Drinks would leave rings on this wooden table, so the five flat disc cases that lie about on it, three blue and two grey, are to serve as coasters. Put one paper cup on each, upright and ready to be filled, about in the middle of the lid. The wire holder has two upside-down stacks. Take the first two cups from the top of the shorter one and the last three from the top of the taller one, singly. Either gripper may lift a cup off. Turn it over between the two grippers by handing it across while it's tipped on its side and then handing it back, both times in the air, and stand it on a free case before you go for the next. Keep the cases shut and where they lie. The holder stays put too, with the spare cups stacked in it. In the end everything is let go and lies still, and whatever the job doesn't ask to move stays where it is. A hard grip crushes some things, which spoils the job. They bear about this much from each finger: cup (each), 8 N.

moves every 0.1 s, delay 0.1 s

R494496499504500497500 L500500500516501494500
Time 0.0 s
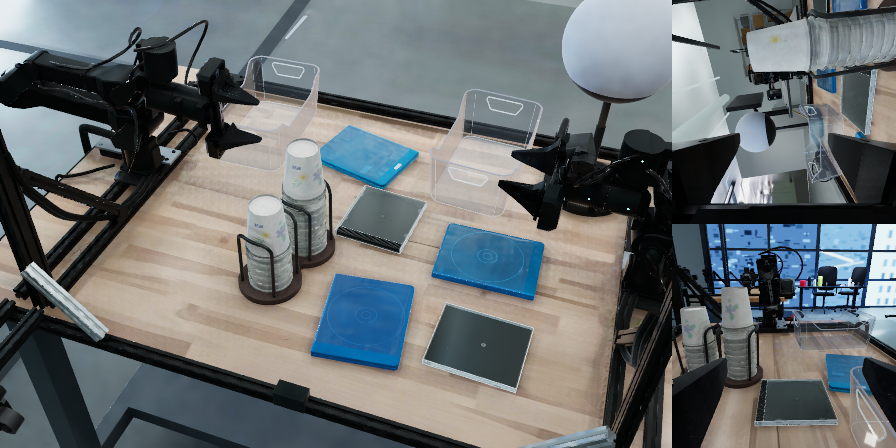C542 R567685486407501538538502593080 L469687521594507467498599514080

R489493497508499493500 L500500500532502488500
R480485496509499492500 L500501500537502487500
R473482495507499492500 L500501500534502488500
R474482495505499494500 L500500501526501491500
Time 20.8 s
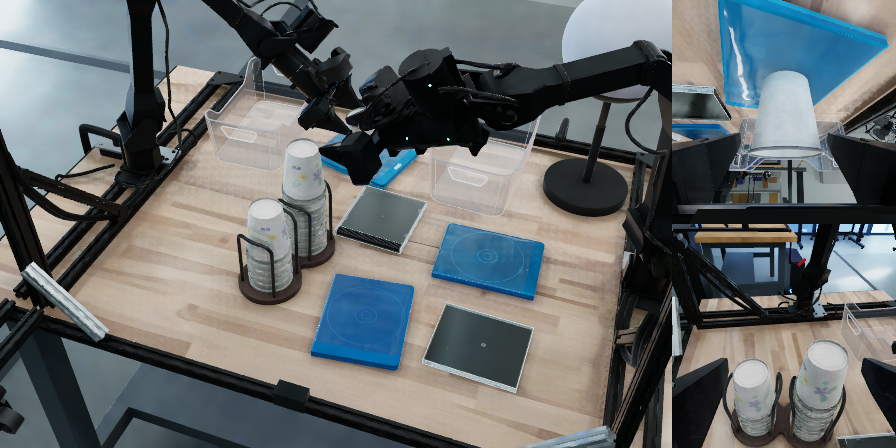C542 R500660471418540541545500589079 L510712561573565477529501596079

R483528494499505498500 L486467492490494499500
R484526494499505498500 L486467490488492499500
R484527495499506499495 L486471485488493500500
R484527494498506499495 L487473480487493500500
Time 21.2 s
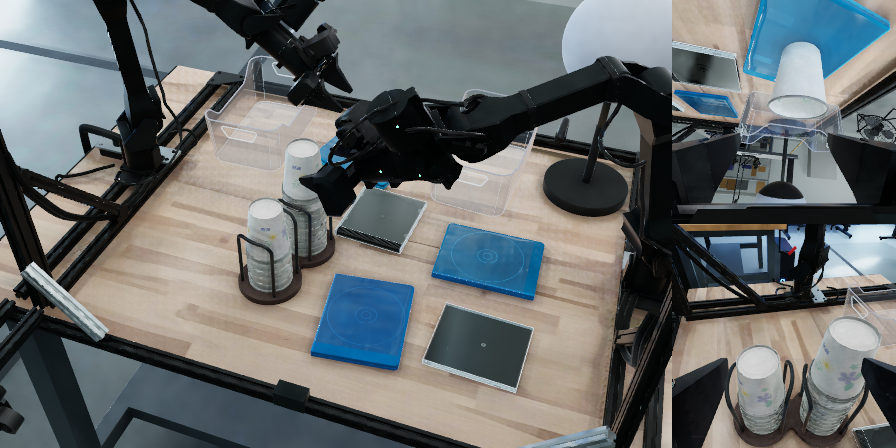C542 R493672469422542546551501586078 L505699558576561476521512597079

R484527495498505499500 L488475477488493500500
R484525495499505499500 L488476476488493500500
R485526495499505498500 L487477474488493500500
R485525495499506498500 L488479474488493500500
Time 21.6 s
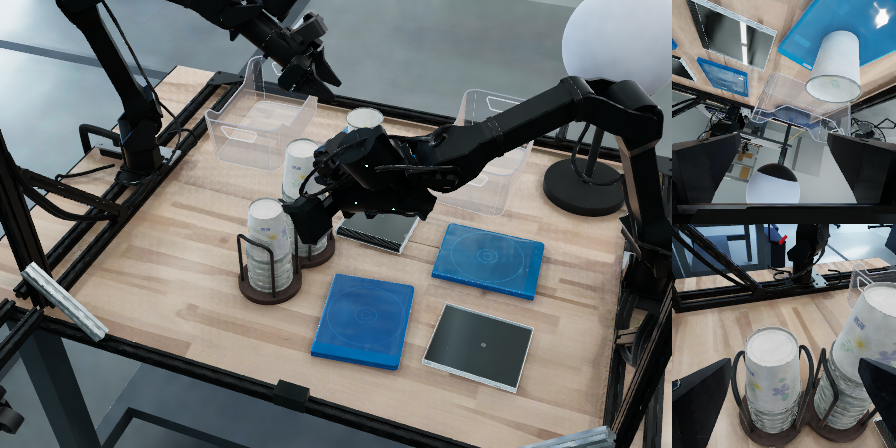C542 R487682467426544551557501582075 L501689549578557474512527595079

R489518496499504499500 L488479474487493500500
R493512498499504499500 L488478473487494500500
R495508498499503499500 L488478473487494500500
R496505499 L489478473488494500500
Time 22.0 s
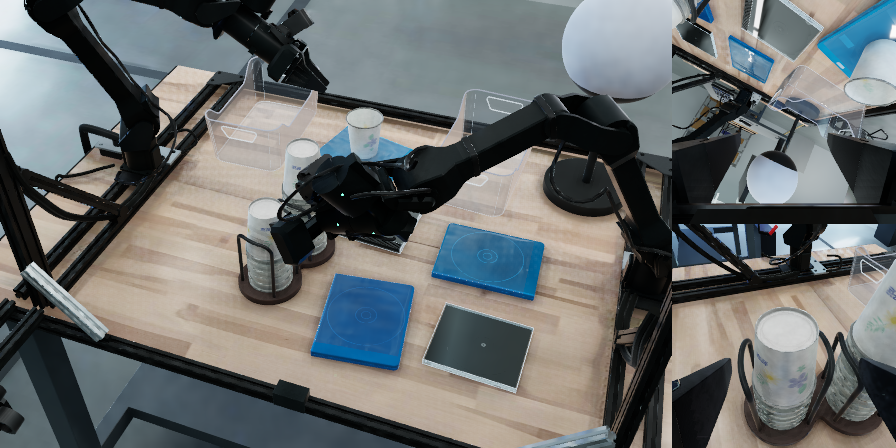C542 R483689465430547555562501578075 L496680538581552472504543590079

R498502500 L489478474487494500500
L488478474487494501500
L488478474487494501500
L488476473487494500500
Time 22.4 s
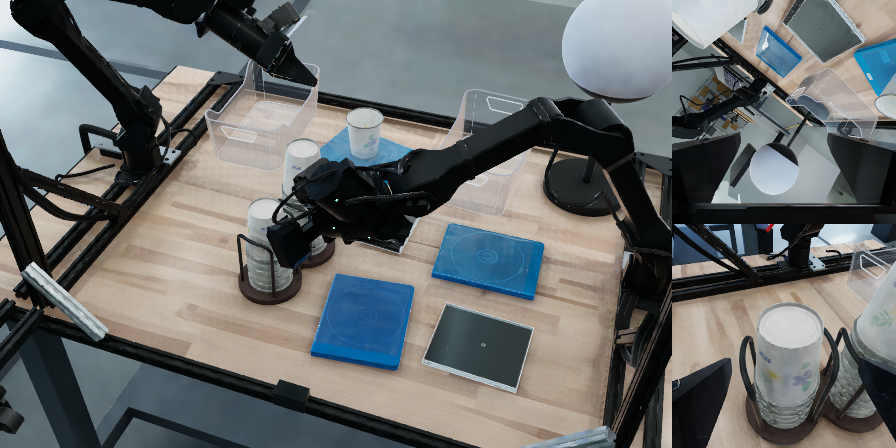C542 R483691465431547555563501578075 L492671527583548470496558582079

L489477474487495500500
L489477473487495500500
L488478473487495501500
L488478474487495501500
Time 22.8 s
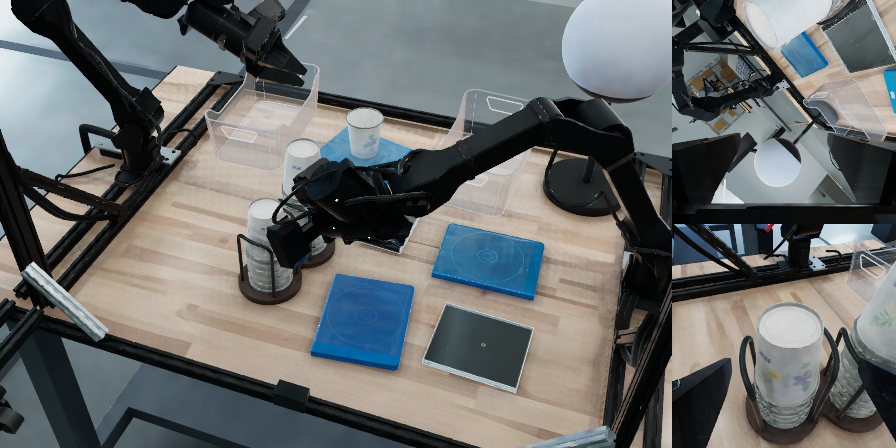C542 R483691465431547555563501578075 L488663516585543469490570570079

L490480478488495500500
L492484481490497500500
L493487485492497501500
L495489488493498501500
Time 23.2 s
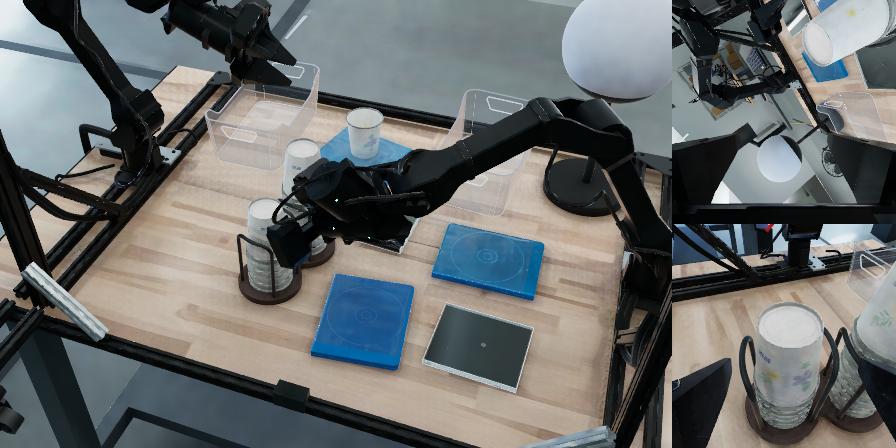C542 R483691465431547555563501578075 L484655507586539468486580558079

L496491490494498500500
L497493493496498500500
L497494494495498500500
L498496496494498501500
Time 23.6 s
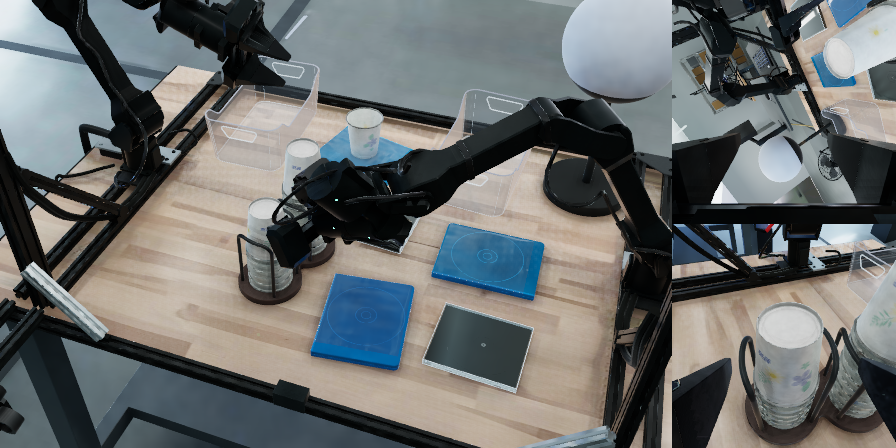C542 R483691465431547555563501578075 L482652503587537468484584552079

L499497495494498501500
L499497496494498501500
L498497496494498501500
L498497496494499501500
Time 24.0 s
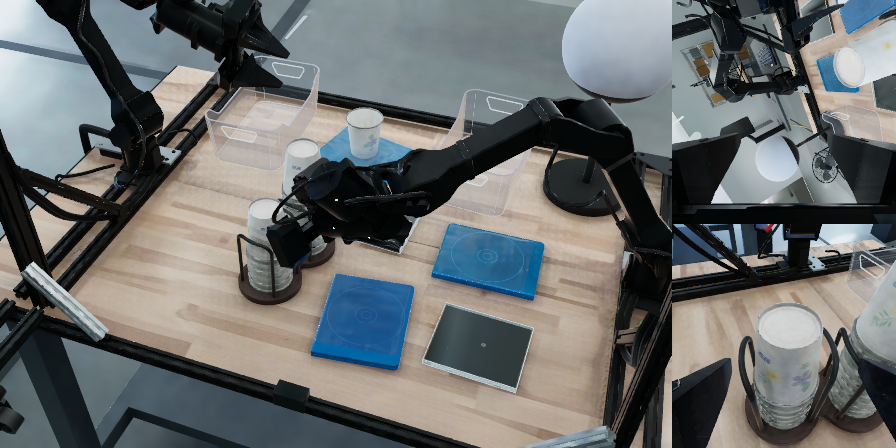C542 R483691465431547555563501578075 L482651501588535467481588544079

L499496497495499501500
L500498499481493507500
L500499500466488513500
L500501500458485516500
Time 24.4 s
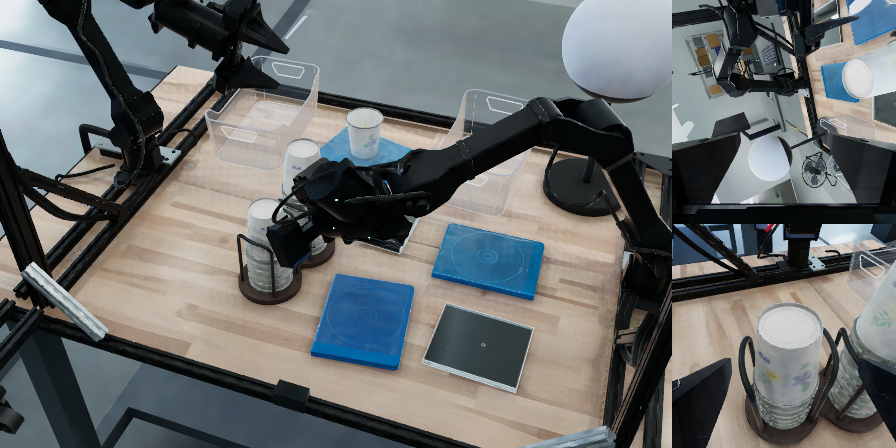C542 R483691465431547555563501578075 L481650500588534467473593526079

L500500500458485516500
L500500500475491509500
L500500500491497503500
hold
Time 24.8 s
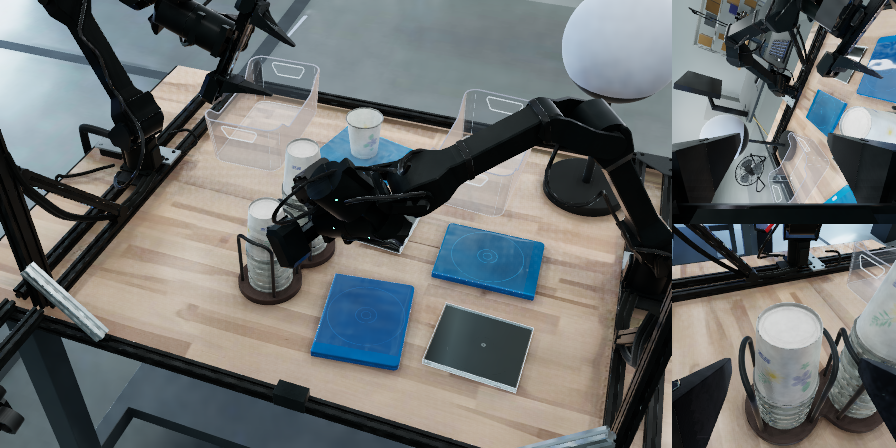C542 R483691465431547555563501578075 L481650500588534467458588478079

hold
hold
hold
R496502503
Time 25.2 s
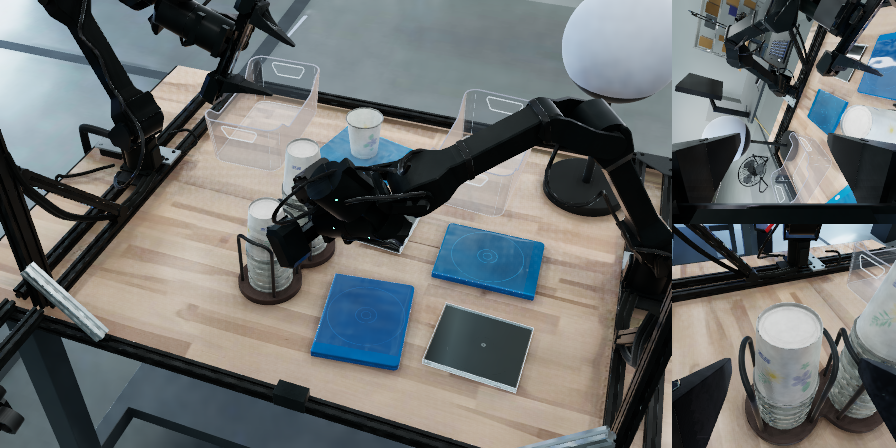C542 R483691465431547555563501578075 L481650500588534467458588479079

R491506507
R483511513500500500495
R477515518500500500495
R483512512499500500495
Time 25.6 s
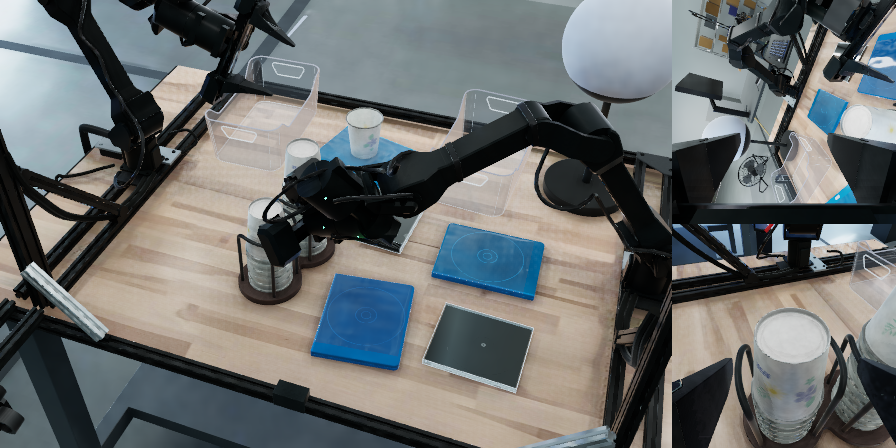C542 R478693469431547556563501577072 L481650500588534467458588479079

R489508508500500500495
R491506505500500500495
R493505505500500500495
R497503503500500500495
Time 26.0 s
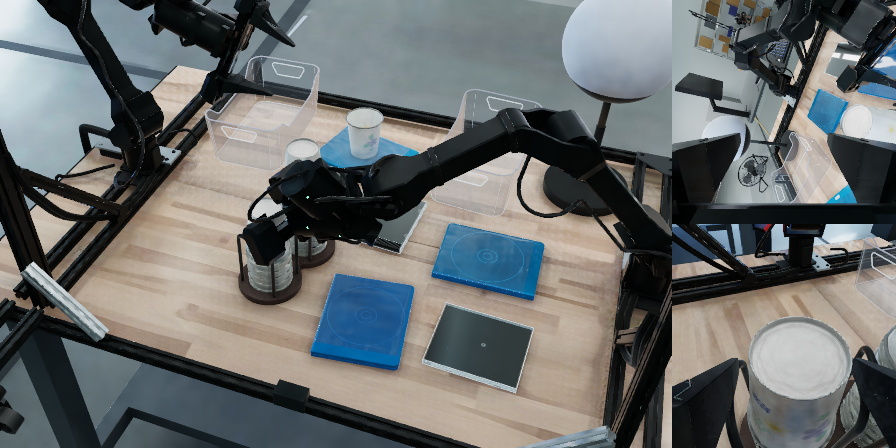C542 R473697472432547556564501577066 L481650500588534467458588479079

R499501500500500500495
R499501499500499500495
R500500500500499500495
R500501499500500500495
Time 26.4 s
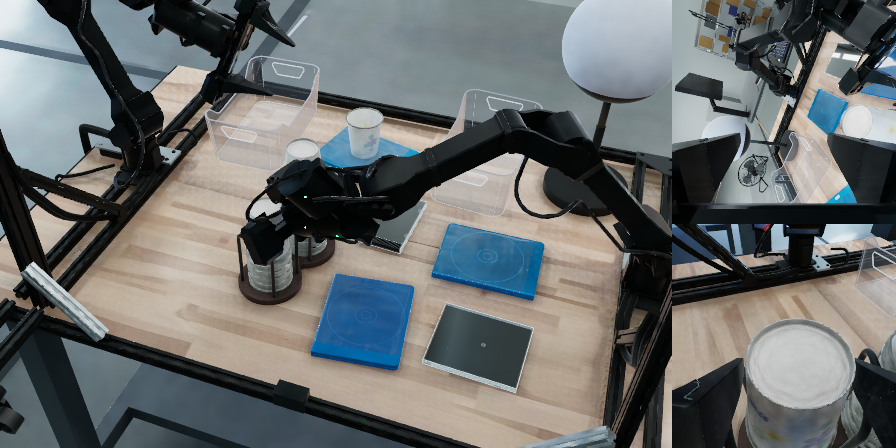C542 R473697473431547556563501577060 L481650500588534467458588479079

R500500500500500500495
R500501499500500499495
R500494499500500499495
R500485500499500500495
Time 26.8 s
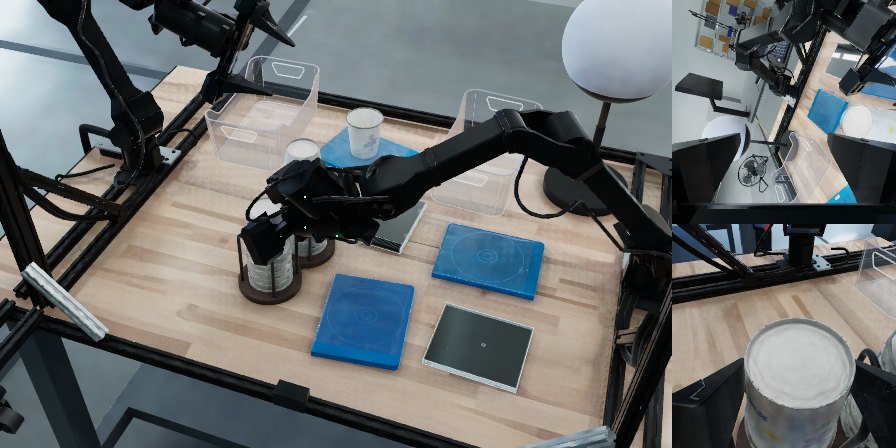C542 R473697473432547556563501577057 L481650500588534467458588479079

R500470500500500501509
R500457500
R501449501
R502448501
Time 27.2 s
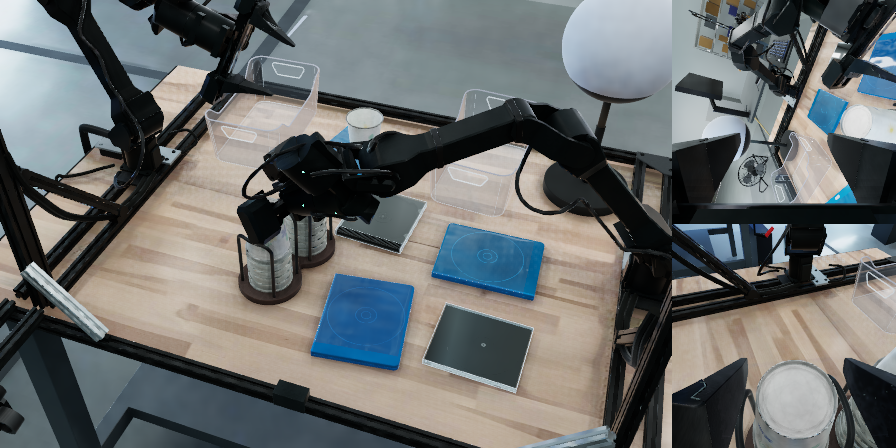C542 R472685473431547555563502577056 L481650500588534467458588479079

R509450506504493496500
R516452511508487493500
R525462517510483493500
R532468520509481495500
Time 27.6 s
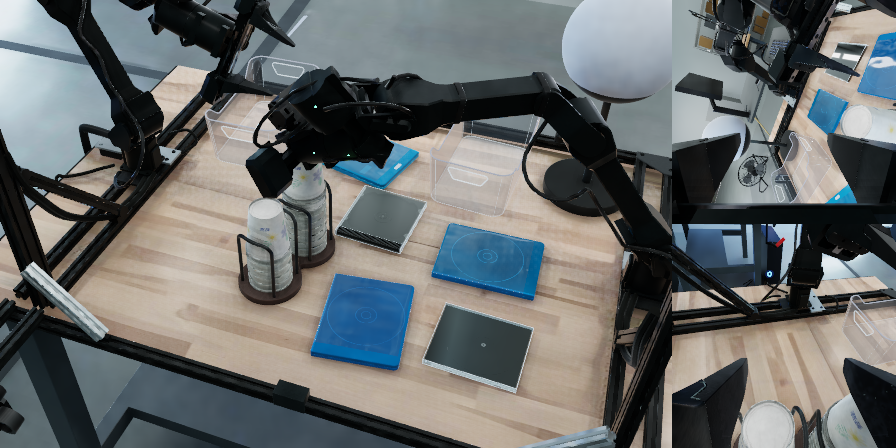C542 R477665476428548550554493584056 L481650500588534467458588479079

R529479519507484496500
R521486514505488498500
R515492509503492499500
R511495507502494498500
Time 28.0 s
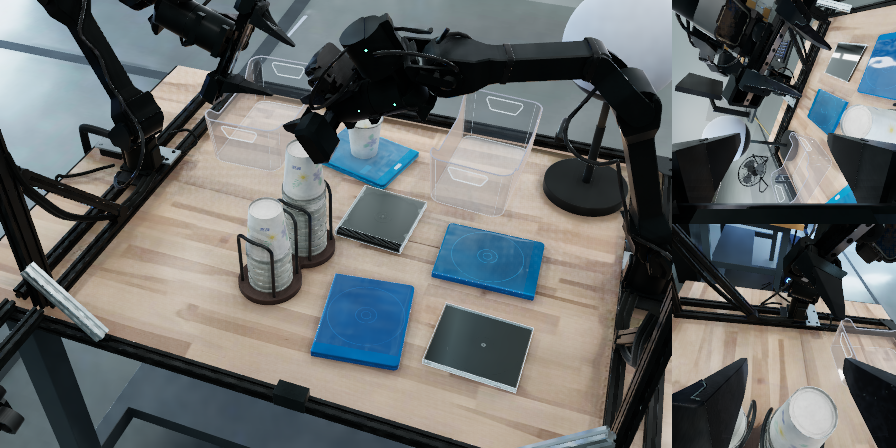C542 R487657483421547539536484592056 L481650500588534467458588479079

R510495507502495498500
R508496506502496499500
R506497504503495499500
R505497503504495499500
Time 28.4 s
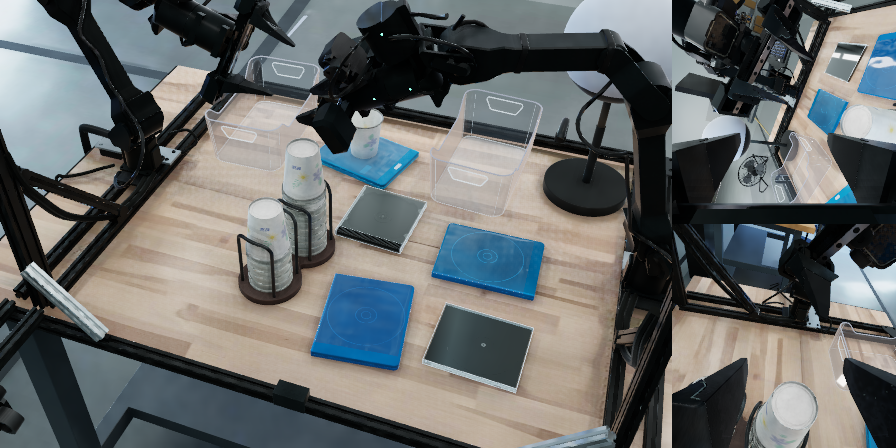C542 R490655485419548534529481594056 L481650500588534467458588479079

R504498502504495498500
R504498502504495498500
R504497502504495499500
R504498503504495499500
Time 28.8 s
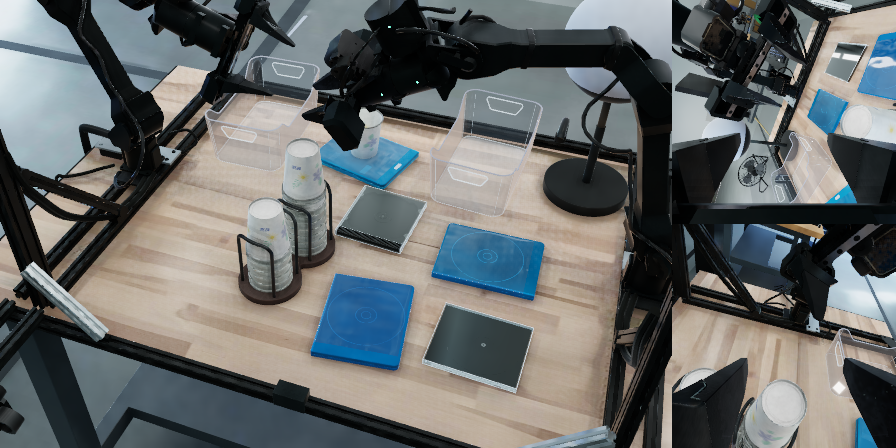C542 R492654486418548531522476594056 L481650500588534467458588479079

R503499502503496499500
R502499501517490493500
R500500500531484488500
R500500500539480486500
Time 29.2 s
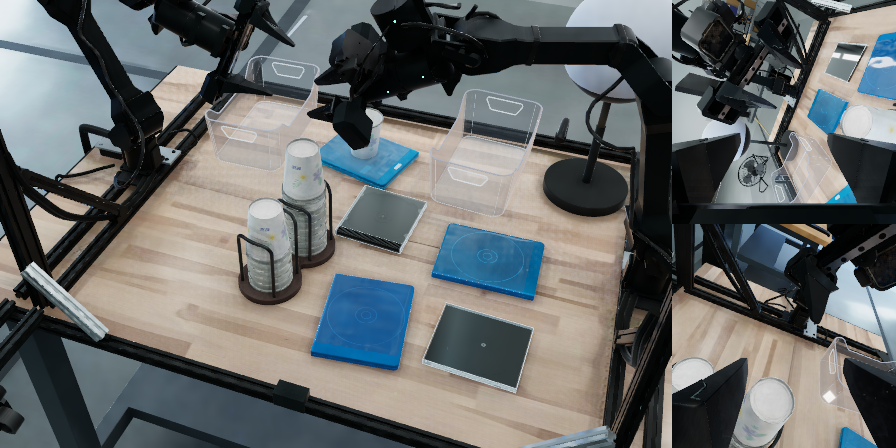C542 R493653487417548529509460591056 L481650500588534467458588479079

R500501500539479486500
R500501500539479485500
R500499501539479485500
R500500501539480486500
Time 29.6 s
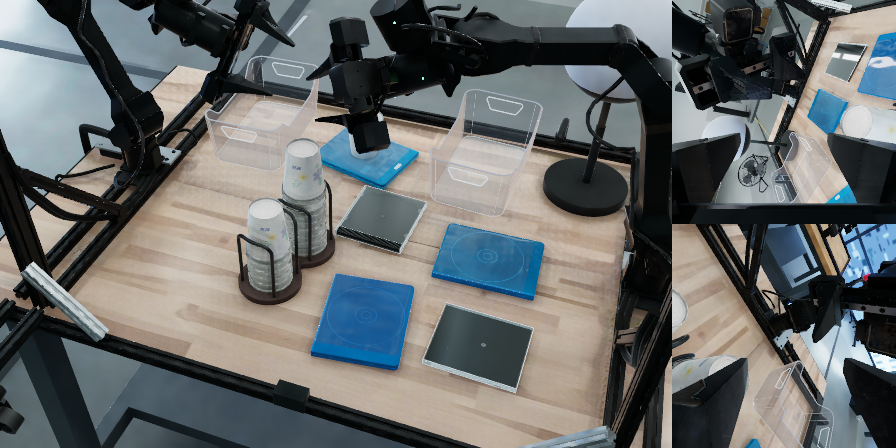C542 R493653487418549530473421555056 L481650500588534467458588479079

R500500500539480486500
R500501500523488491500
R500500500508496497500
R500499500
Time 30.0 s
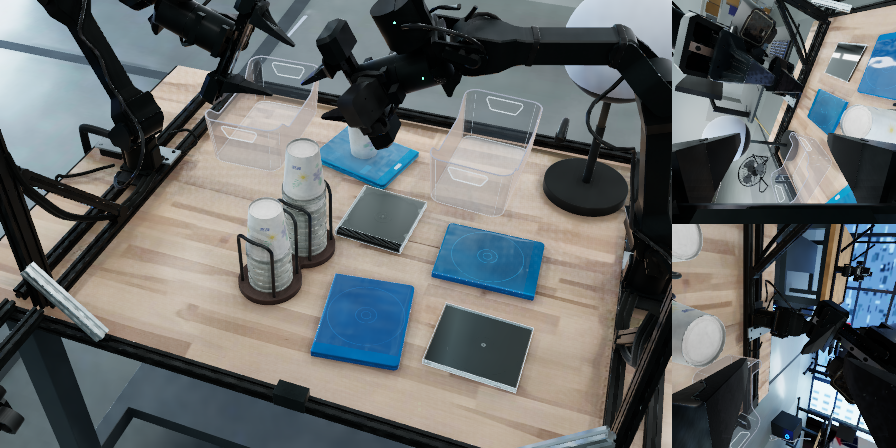C542 R493653487418549531452413512056 L481650500588534467458588479079

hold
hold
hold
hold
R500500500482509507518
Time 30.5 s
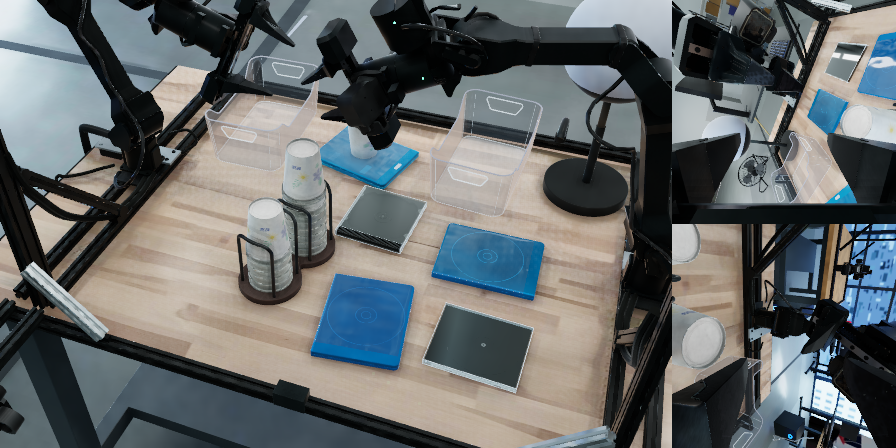C542 R493653487418549531453413513056 L481650500588534467458588479079

R500500500464519513518
R500500499454524517512
R500499500455524517500
R500502500455523516500
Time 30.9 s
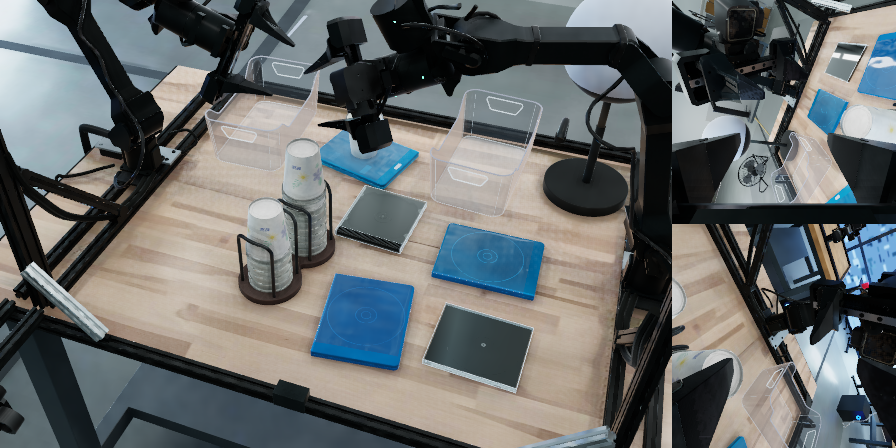C542 R493653487418549530477424561073 L481650500588534467458588479079

R500501500455524516500
R499505497469519512500
R497510494481514507500
R494521488489512504500
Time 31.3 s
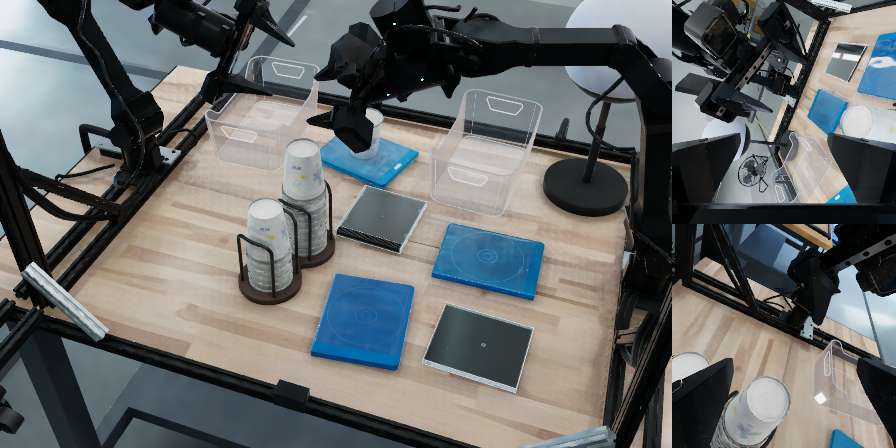C542 R493654486418548531513463592073 L481650500588534467458588479079

R492529484490513504500
R493526486492511504500
R493525486492510504500
R492527485492511504500
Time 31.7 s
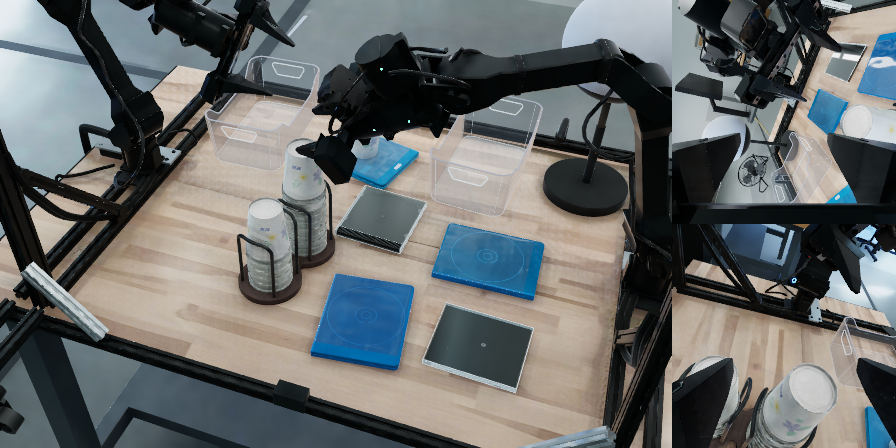C542 R490664481421548538529475592073 L481650500588534467458588479079

R492528484492510503500
R492528484492510504500
R492528483492511505500
R492528484493511504500
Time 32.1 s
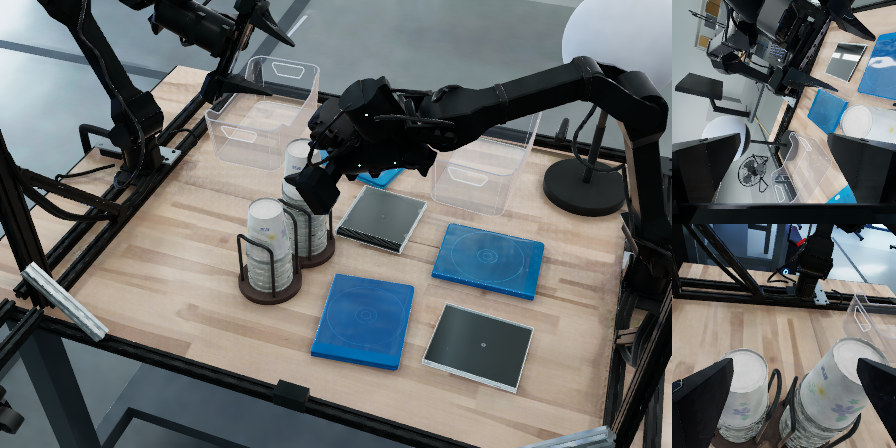C542 R487675474424548544544487589073 L481650500588534467458588479079

R493524487494509504500
R494518490494508504500
R496516491495507504500
R496513492496506503500
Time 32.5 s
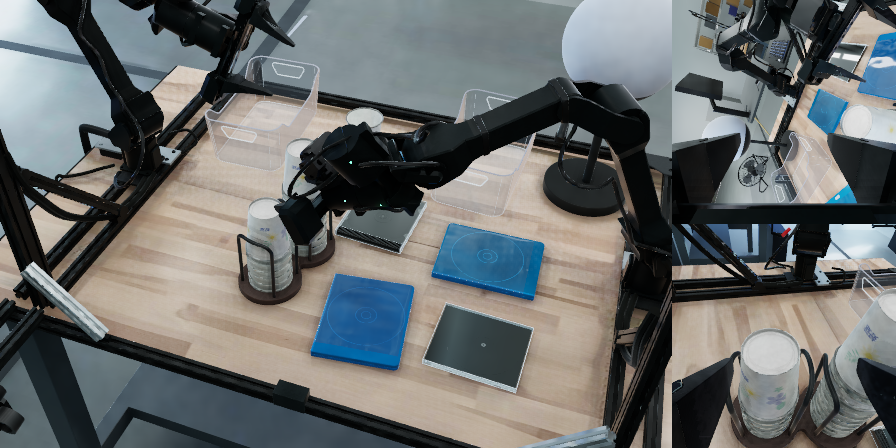C542 R485683469427547549554495584073 L481650500588534467458588479079

R497511494497504502500
R498508495498503502500
R499506496499503501500
R498506497
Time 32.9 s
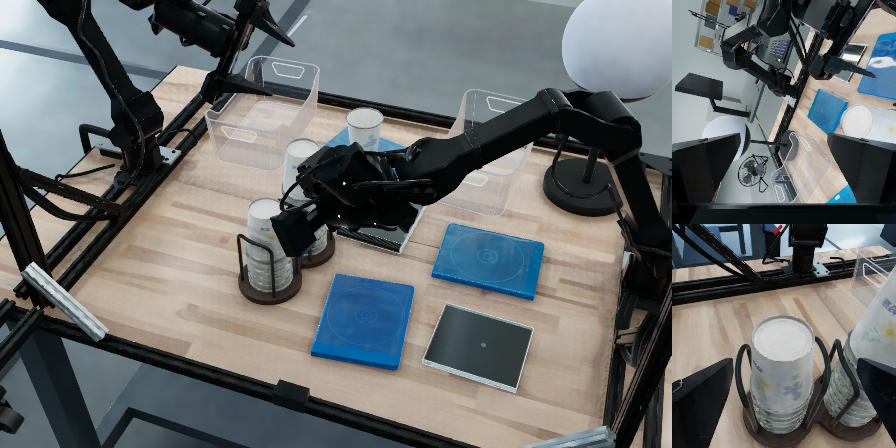C542 R483688466429547553560501580073 L481650500588534467458588479079

R498505497500502500500
R499504498
R499504497500502500500
R499504498
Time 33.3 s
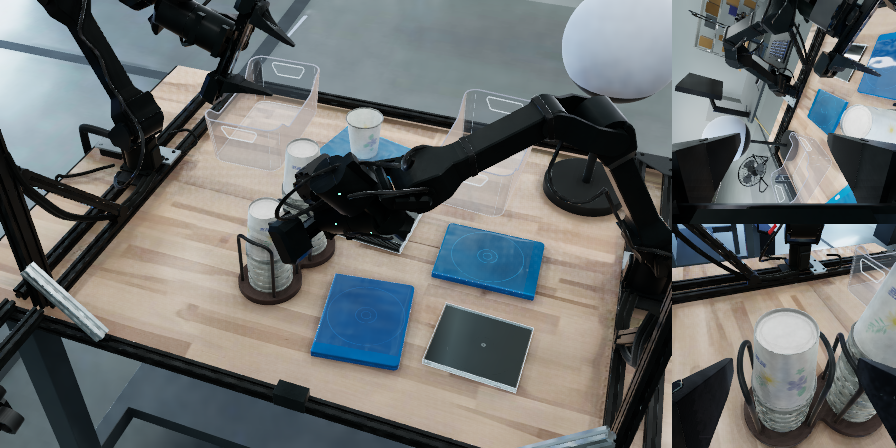C542 R483690465430547554562501579073 L481650500588534467458588479079

R499503499499502500500
R500502500
hold
hold
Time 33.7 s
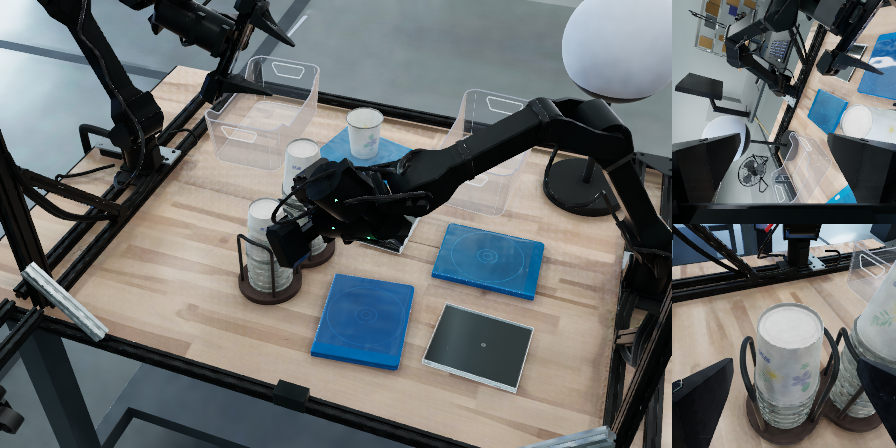C542 R483690465431547555563501577073 L481650500588534467458588479079

hold
R495503503
R491506507
R483512514501500500495
R478516519501499500495
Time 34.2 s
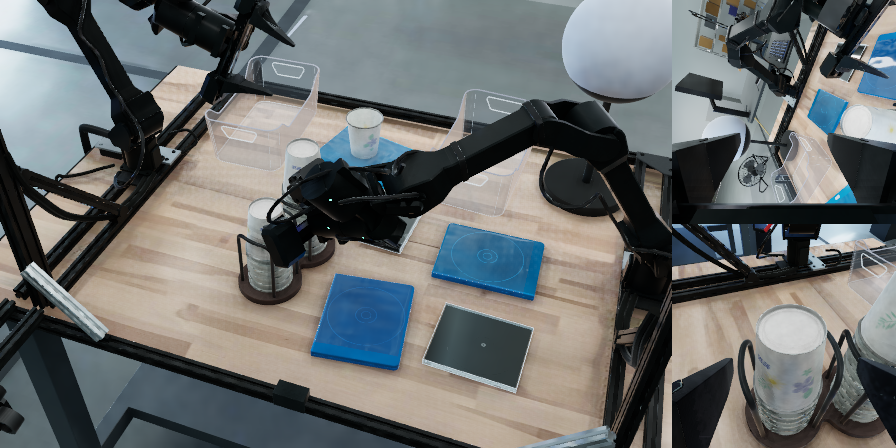C542 R480692467431547556564502577072 L481650500588534467458588479079

R484511514500499500495
R489507508500500500495
R490505506500500500495
R493505505500500500495
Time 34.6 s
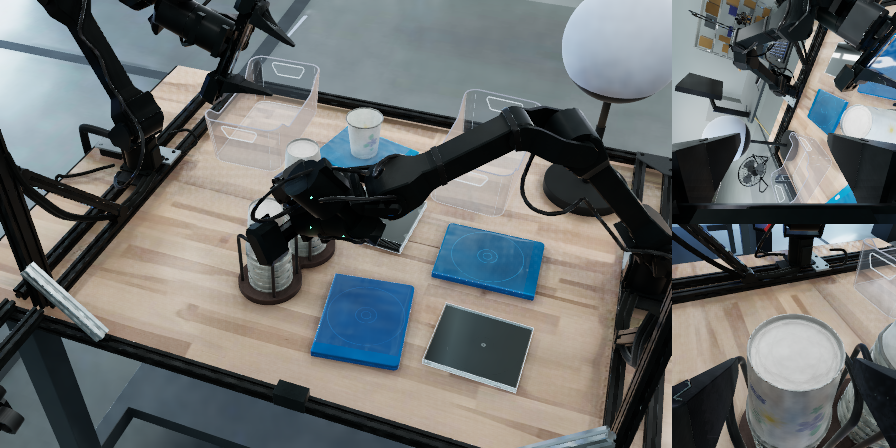C542 R474697472431547556563501577066 L481650500588534467458588479079

R497502503500500500495
R499501500500500500495
R499500499500500500495
R500500500500500500495
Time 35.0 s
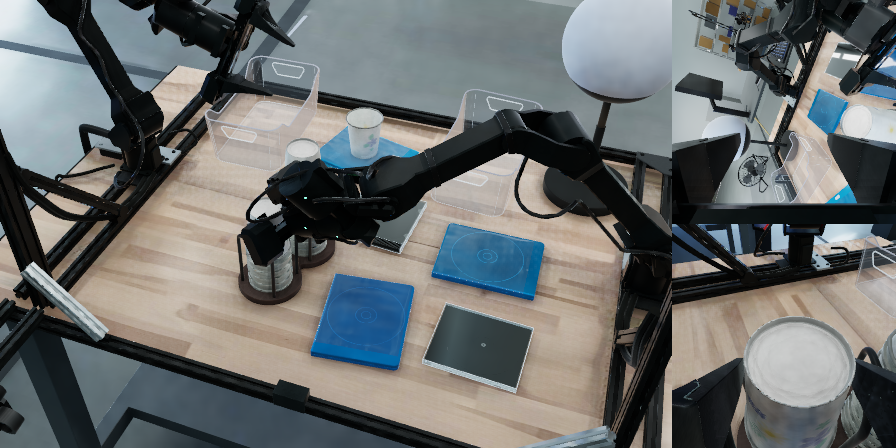C542 R473698473431547556564501577060 L481650500588534467458588479079

R500500500500500500495
R500501500500500500495
R500500500500500500495
R500497500500500500495
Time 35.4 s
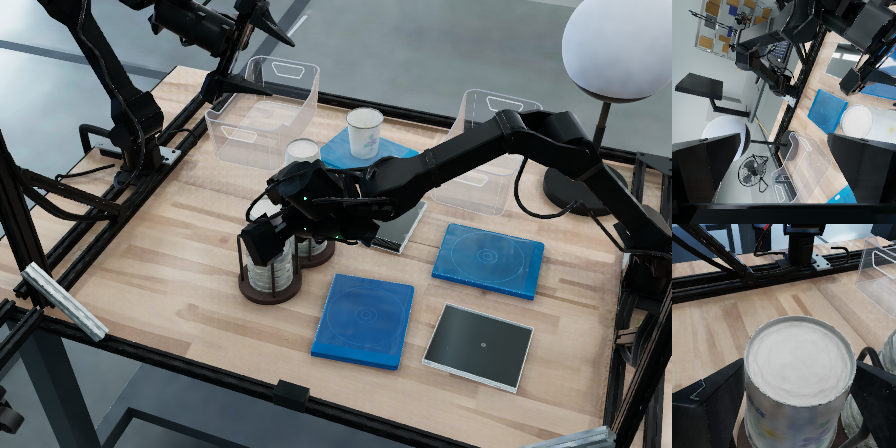C542 R473698473431547556564501577056 L481650500588534467458588479079

R500494500500500500508
R500488500
R500483500
R500476500
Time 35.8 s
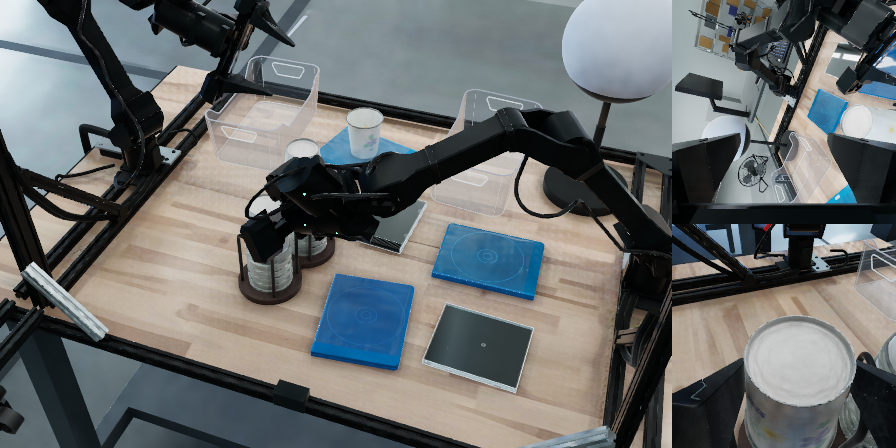C542 R473695473432547556564501577056 L481650500588534467458588479079

R500470500
R500460500
R501451501
R508447505504494497500
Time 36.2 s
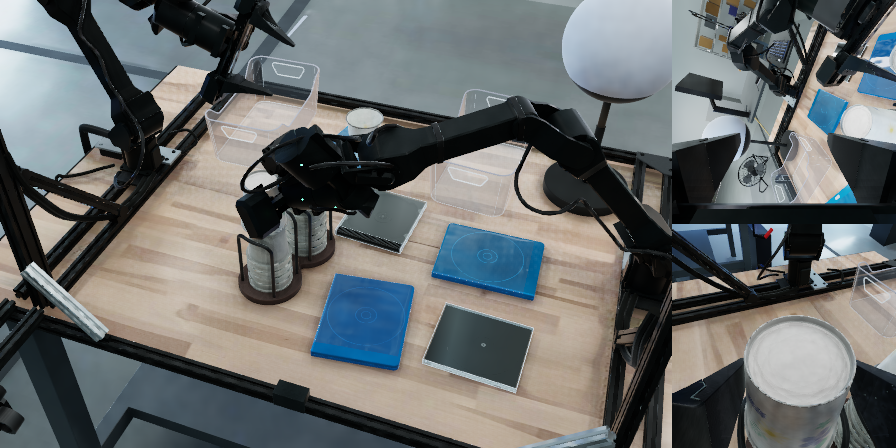C542 R472682473432547556564501577056 L481650500588534467458588479079

R514449510510488492500
R524457516510483493500
R532464520507481495500
R529476520505484497500
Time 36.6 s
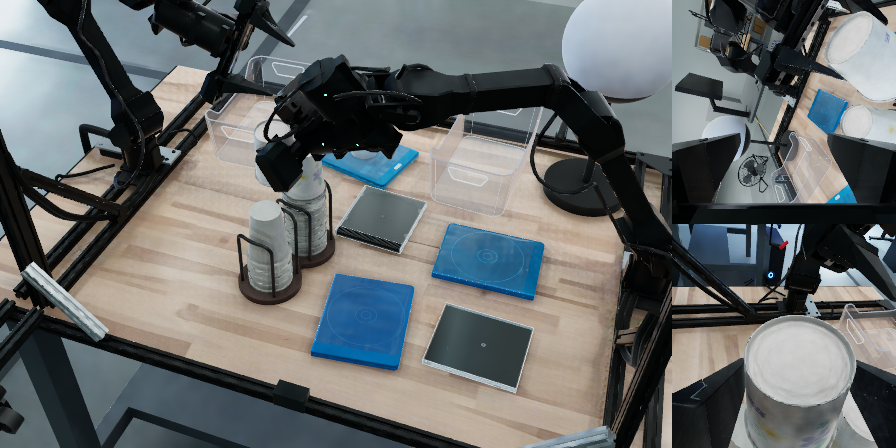C542 R479663478426548548549488586056 L481650500588534467458588479079

R522485514504488498500
R516493509503492499500
R512494507502494499500
R510494506502495499500
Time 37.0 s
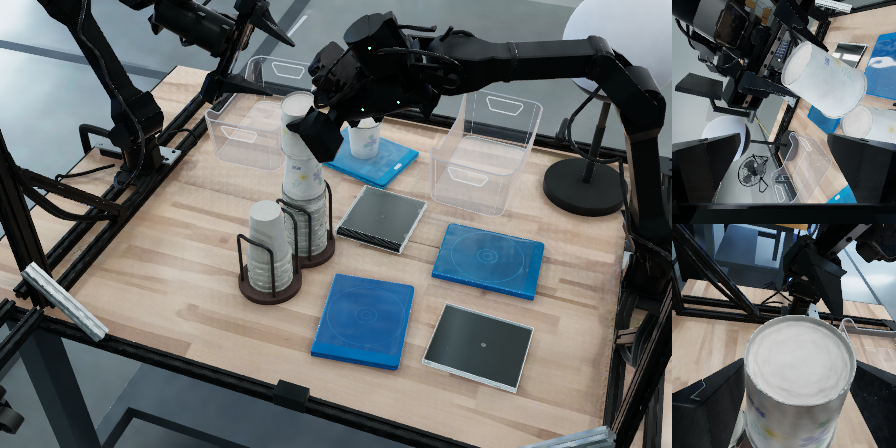C542 R488656483421548538534484592056 L481650500588534467458588479079

R508495505501496499500
R507496504503495499500
R505497503504494499500
R504498503504494499500
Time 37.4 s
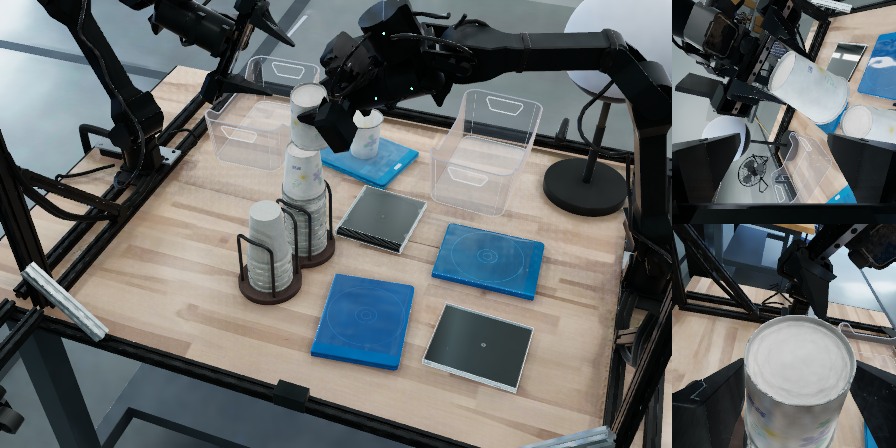C542 R491654486419548534528480594056 L481650500588534467458588479079

R504498502503495499500
R504498502503495498500
R504497502503495499500
R503497502503496499500
